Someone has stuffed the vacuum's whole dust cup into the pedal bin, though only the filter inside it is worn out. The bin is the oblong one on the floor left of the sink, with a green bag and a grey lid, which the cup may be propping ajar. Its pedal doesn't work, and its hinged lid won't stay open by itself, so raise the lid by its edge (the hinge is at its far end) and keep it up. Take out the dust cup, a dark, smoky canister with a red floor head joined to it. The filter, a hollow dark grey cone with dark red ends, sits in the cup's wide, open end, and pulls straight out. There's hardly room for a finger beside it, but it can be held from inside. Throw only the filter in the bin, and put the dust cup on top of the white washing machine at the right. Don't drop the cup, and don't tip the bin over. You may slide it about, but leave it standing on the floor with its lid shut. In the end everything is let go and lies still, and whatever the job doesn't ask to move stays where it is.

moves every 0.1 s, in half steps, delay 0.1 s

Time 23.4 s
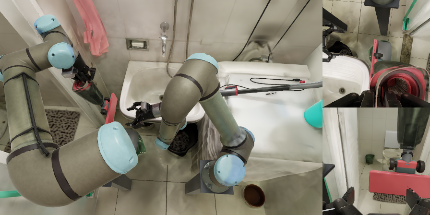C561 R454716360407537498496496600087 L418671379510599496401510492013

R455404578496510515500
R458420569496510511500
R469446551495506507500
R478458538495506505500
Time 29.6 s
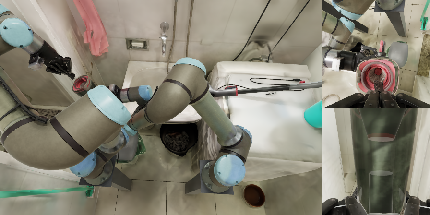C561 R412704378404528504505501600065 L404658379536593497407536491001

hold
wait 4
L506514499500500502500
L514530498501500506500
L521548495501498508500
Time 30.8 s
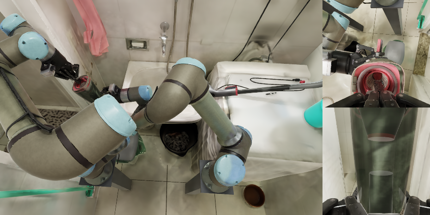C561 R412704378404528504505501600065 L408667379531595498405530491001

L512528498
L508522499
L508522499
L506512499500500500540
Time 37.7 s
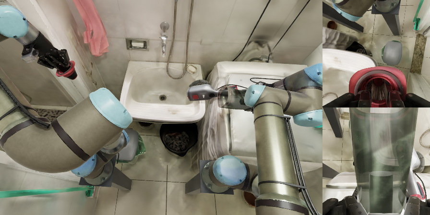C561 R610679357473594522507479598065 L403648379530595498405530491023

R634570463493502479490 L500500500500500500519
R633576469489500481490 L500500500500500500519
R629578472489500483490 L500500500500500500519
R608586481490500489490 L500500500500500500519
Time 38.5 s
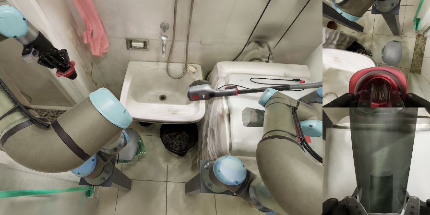C561 R649707349490598514505486599065 L403648379530595498405530491023

R528582498 L500500500500500500519
R524574496 L500500500500500500519
R520566497 L500500500500500500519
R510550496 L500500500500500500519
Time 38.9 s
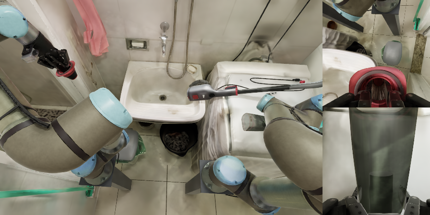C561 R654721349490598514505486599065 L403648379530595498405530491023

R502540498 L500500500500500500519
R498528498 L500500500500500500519
R500526498 L500500500500500500519
R500516498 L500500500500500500519
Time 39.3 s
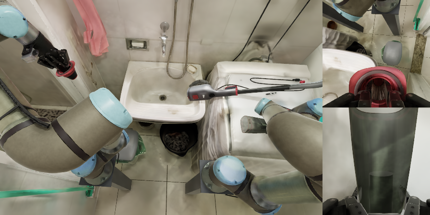C561 R655727349490598514505486599065 L403648379530595498405530491023

R498508498 L500500500500500500519
R498502498500500500522 L500500500500500500519
R498502498500500500522 L500500500500500500519
R500502500500500500522 L500500500500500500519
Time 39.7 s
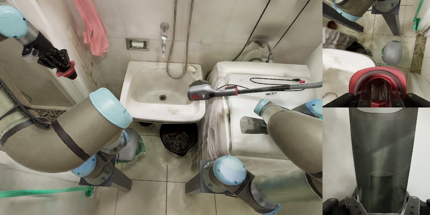C561 R655729349490598514505486599069 L403648379530595498405530491023

R500502498498500500515 L500500500500500500519
L500500500500500500519
L500500500500500500519
L500500500500500500519
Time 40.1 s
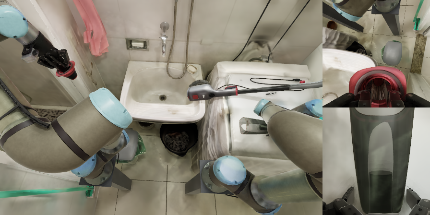C561 R655729348490599513505487599087 L403648379530595498405530491023

L500500500500500500519
L500500500500500500519
L500500500500500500519
L500500500500500500519
L500500500500500500519
L500500500500500500519
L500500500500500500519
L500500500500500500519
L500500500500500500519
R502480498 L500500500500500500519
R503458495 L500500500500500500519
R509422491 L500500500500500500519
R510402486 L500500500500500500519
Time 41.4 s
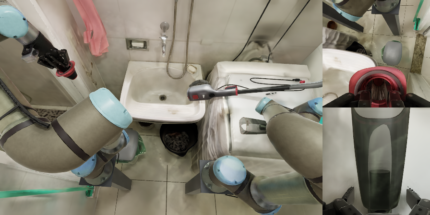C561 R655723348490599513505487599087 L403648379530595498405530491023

R479396485500496502500 L500500500500500500519
R447406486501494504500 L500500500500500500519
R396452492499490506500 L500500500500500500519
R368490498499490508500 L500500500500500500519
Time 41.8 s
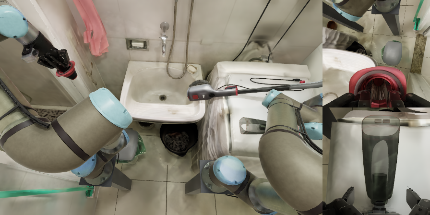C561 R650707345488598513502487599087 L403648379530595498405530491023

R345528504496486511500 L498520502500500500519
R348534509496484511500 L497540505500502500519
R348540513492482511500 L497578507500502502519
R351540515491482509500 L497600509500504502519
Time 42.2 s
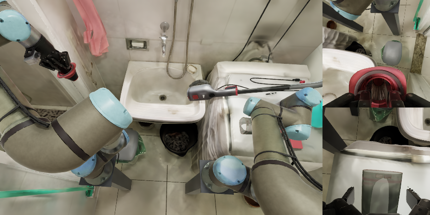C561 R624710346481598509494490599087 L402652379530595498405530491023

R351542515489480510500 L500630510500504502519
R353544515489478508500 L500640512501506504519
R352546511487476508500 L500650512501506504519
R354546508487476506500 L500650510501506504519
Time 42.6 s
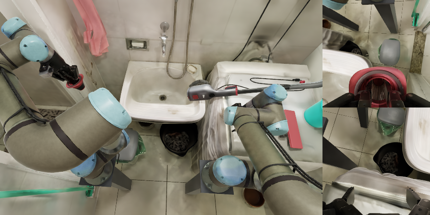C561 R596718349475597500482496598087 L402675381528596498404528494023

R353548503487476506500 L498650510501504504519
R354548500488476504500 L497650509501504504519
R353552494488476502500 L497650507503504504519
R355554490490476502500 L499652504503504504519
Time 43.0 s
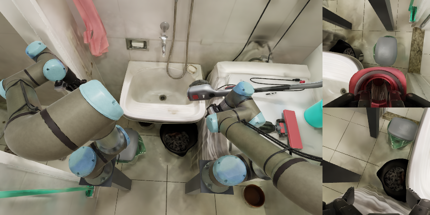C561 R570726350473596488467502594087 L401703383525597498403525497023

R358558482492478501472 L502652502503504504519
R361560477492478503472 L504652499503504504519
R364564472494478503474 L505650495503504504519
R368568468495478505491 L507650493503504504519
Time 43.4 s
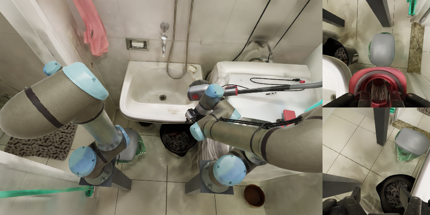C561 R544737348474595480454506588064 L401731383523597499403523500023

R371574465499480506500 L507650495503504504519
R375582461499480506500 L508652497503506504519
R382592459502482510500 L506652499503506506519
R387596461502482514500 L506652497503506506519
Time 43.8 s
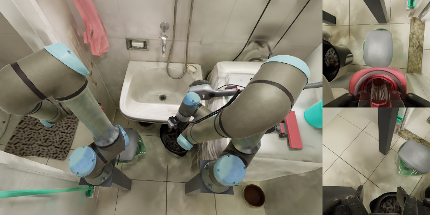C561 R520751342474593476442505581059 L402758383520598501402520503023

R399608465505484519500 L508648487505504505519
R406616468508484523500 L510648476507502505519
R427632483513488530500 L518622459511500506519
R441638495518488536500 L525600450513498508519
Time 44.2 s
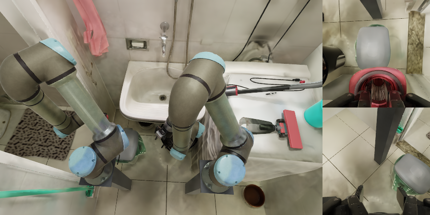C561 R501771336464590477434493575059 L403785380516599504401516505023

R472646516526492540500 L525560452511500506519
R490646530533496543500 L520542460509500505519
R507646545538500539500 L511516480504500501519
R506646550540502534500 L507508491502498500519
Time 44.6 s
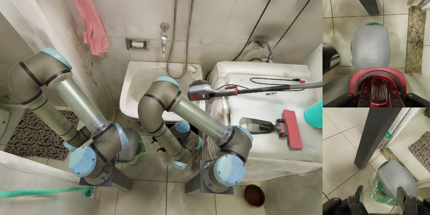C561 R495797340443581490437464568059 L406796372512599511401512506023

R487642549538502522500 L500500502500500500519
R472642543533504517500 L500500502500500500519
R446636531528502508500 L500500502500500500519
R433634523525502504500 L500500502500500500519
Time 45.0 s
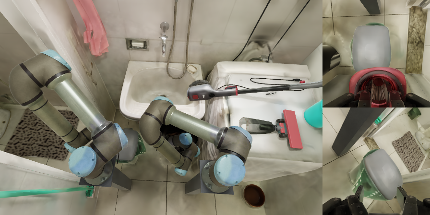C561 R492823348431572508445440558059 L407797372513599511401512505023

R416626509522502501500 L498498502500500500519
R411622500520502501500 L500498500500500500519
R404618484520502501500 L500500500500500500519
R403616476522502501500 L500500500500500500519
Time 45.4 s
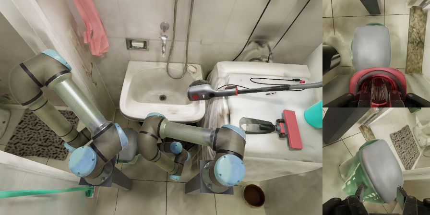C561 R477846350430569520446432550059 L407797372512599511401512505023

R406612458524502500500 L502502498500500500519
R413608449527504502500 L502500498500500500519
R436596439529504506500 L500500500500500500519
R458586440530506510500 L500500500500500500519
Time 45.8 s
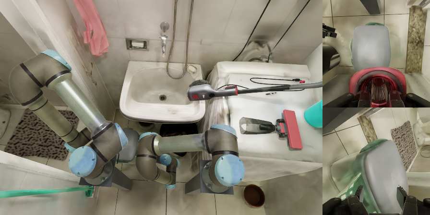C561 R460866342430564532448424539059 L407797372512599511401512505023

R480564450526504508500 L498500500500500500519
R488546461519504507500 L498500502500500502519
R497522482510502502500 L502500500500500500519
R499510492 L500500500500500500519
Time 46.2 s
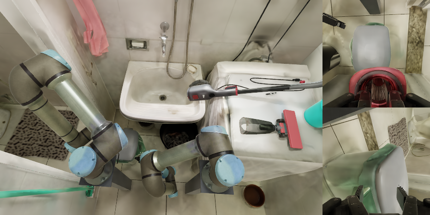C561 R455877334428555542453416528059 L407797372512599511401512506023

L500500500500500500519
L500500498500500500519
L500500500500500500519
L500500500500500500519
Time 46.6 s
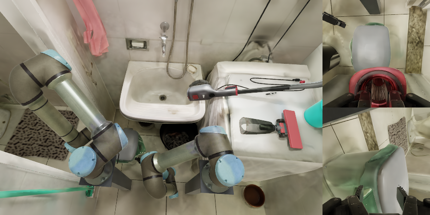C561 R455878334428554543453416528059 L407797372512599511401512506023

L502500500500500500519
L500500500500500500519
L500500500500500500519
L500500500500500500519
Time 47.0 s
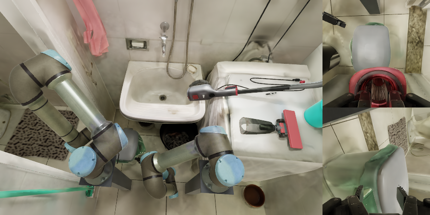C561 R455878334428554543453416528059 L407797372512599511401512506023

L500500500500500500519
L500500500500500500519
L500500500500500500519
L500500500500500500519
R483508509 L500500500500500500519
R466516517 L500500500500500500519
R448524528 L500500500500500500519
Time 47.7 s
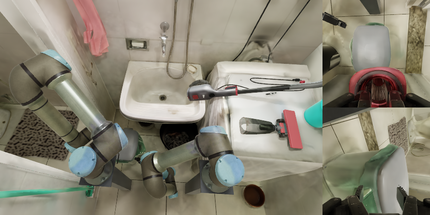C561 R453878334428555543453416528059 L407797372512599511401512506023

R444530531500502500500 L500500500500500500519
R448522530 L500500500500500500519
R457514525 L500500500500500500519
R469506521 L500500500500500500519
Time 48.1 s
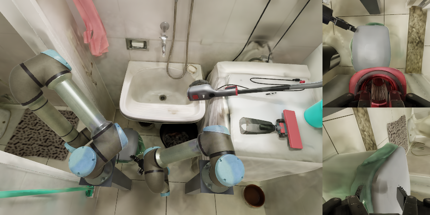C561 R443882340428554544453416528059 L407797372512599511401512506023

R471504519 L500500500500500500519
R482492515 L500500500500500500519
R487480510 L500500500500500500519
R493466505 L500500500500500500519
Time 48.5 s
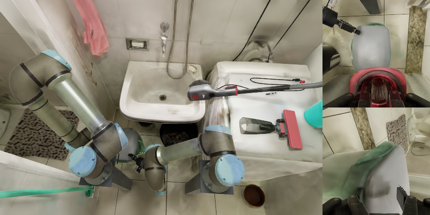C561 R439882343428555544453416528059 L407797372512599511401512506023

R492462503 L500500500500500500518
R497462505494504503500 L500500500500500500519
R497464507489508508500 L500500500500500500518
R498458514478516516500 L500500500500500500519
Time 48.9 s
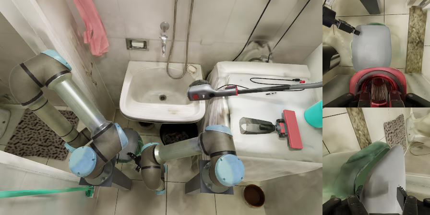C561 R438876344429555544454416530059 L407797372512599511401512506023

R497454521473522522500 L500500500500500500519
R497430531472526529500 L500500500500500500518
R498410537477524532500 L500500500500500500519
R501396546483524531500 L500500500500500500518
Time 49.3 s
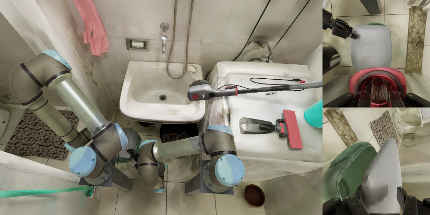C561 R438866348427551545471417548059 L407797372512599511401512506023

R504400550485524531500 L500500500500500500518
R509408559490526526500 L500500500500500500519
R514412567494528525500 L500500500500500500519
R518424580501528522500 L500500500500500500519
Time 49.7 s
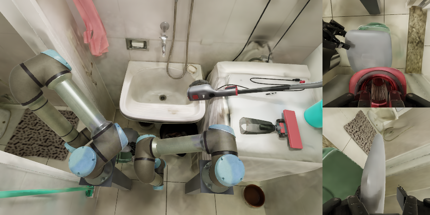C561 R439848357426542552495419558059 L407797372512599511401512506023

R519432586505528521500 L500500500500500500519
R521446598509528519500 L500500500500500500519
R522454600511530517500 L500500500500500500519
R520468602510530513500 L500500500500500500519
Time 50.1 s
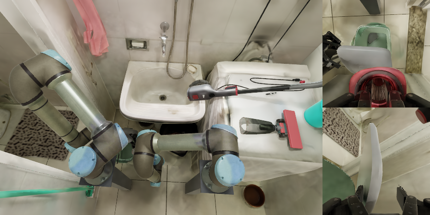C561 R442836373432531566515418554059 L407797372512599511401512506023

R522478600509530509500 L500500500500500500519
R516490580505522503500 L500500500500500500519
R513496561502516502500 L500500500500500500519
R507500529500508500500 L500500500500500500519
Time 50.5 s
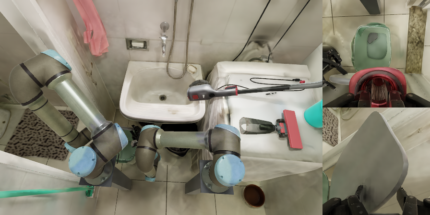C561 R445832390442524578528416547059 L407797372512599511401512506023

R500498514 L500500500500500500519
R500500500 L500500500500500500518
L500500500500500500518
L500500500500500500518
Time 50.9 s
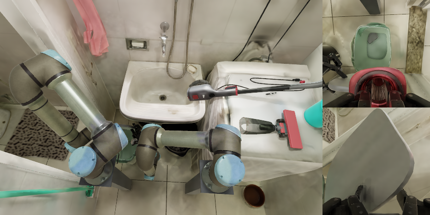C561 R446832392444524579529416546059 L407797372512599511401512506023

L500500500500500500519
L500500500500500500519
L504520499500500500518
L508538499500500500519
L516574498498500500518
L518592499496500501518
L526620498496500501518
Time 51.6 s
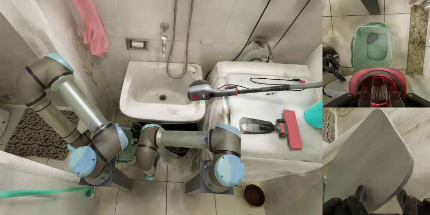C561 R446832392444524580529416546059 L409805372512599511401512505023

L528632498496500503519
L530642495496500503518
L528642496494500503519
L525640494496500501519
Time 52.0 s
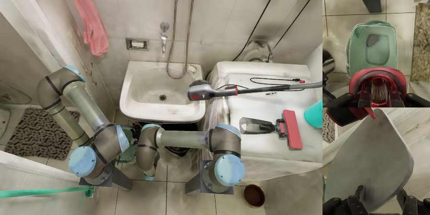C561 R446832392444524580529416546059 L413829371511599508401510505023

L523638494498500500519
L519634493498500500518
L517632493498500500518
L515630492498500500518
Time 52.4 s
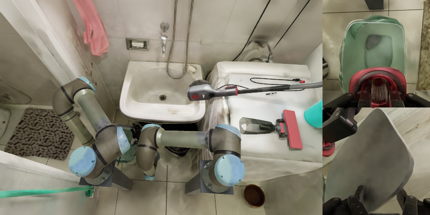C561 R446832392444524580529416546059 L417854370510599507401510505023

L515630492500500500518
L513630492500500500518
L513630492500500500519
L513630492500500500518
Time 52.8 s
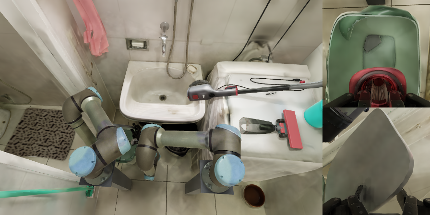C561 R446832392444524580529416546059 L420878369510599506401510505023

L515630492500500500518
L515618492500500500518
L513606494500500500518
L509578495500500500518
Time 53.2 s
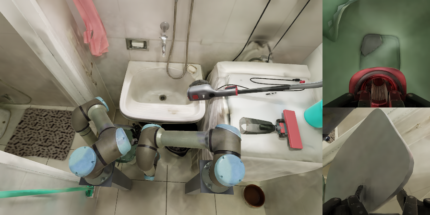C561 R446832392444524580529416546059 L422900368510599507401510505023

L507558495500500500518
L504528497500500500476
L502512500500502500476
L502500500500502500476
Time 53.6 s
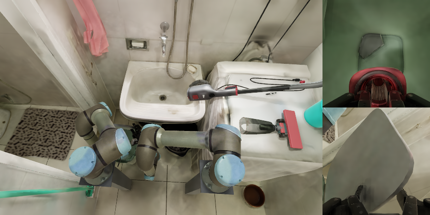C561 R446832392444524580529416546059 L423910367510599507401510505023

hold
L500500500500500500488
hold
hold
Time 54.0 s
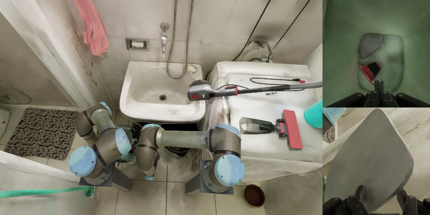C561 R446832392444524580529416546059 L423910367510599507401510505000

hold
hold
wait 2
L498480498
L496460499
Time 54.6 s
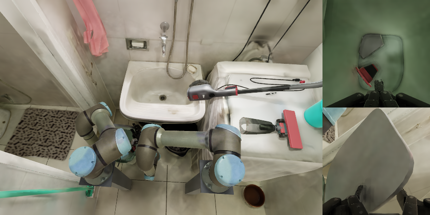C561 R446832392444524580529416546059 L423910367510599506401510505000

L491424497
L488406498
L485378494500500500540
L483364497500500500540
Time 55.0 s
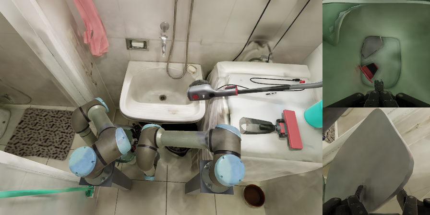C561 R446832392444524580529416546059 L422896366510599506401510505001

L484358502500500500540
L485364508502500502540
L486374514502500502540
L486378516500500502540
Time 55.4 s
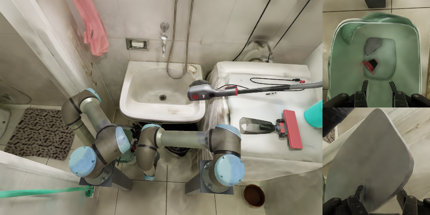C561 R446832392444524580529416546059 L420872366510599506401510505042

L487378518500500500540
L486376516500500500528
L484368515502500500516
L478360516502500500505
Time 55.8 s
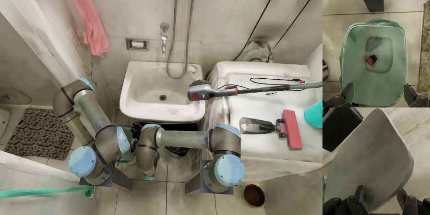C561 R446832392444524580529416546059 L417849369510599506401510505085

R497500480500494500500 L476354512
R494502460500488500500 L473354510504500497500
R487510427495480497500 L471358509
R484516409493476495500 L469360507506500497500
